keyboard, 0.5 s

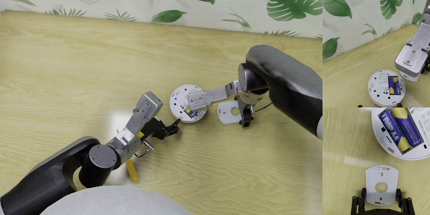R 207 1092 315, 0 100 0, -15 0 99, 58. L 7 1037 289, 55 57 61, 75 0 -67, 69. Camera 1105, 0 96 28, 100 0 0

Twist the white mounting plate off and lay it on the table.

R> f2 w1 z11 L> a1 f1
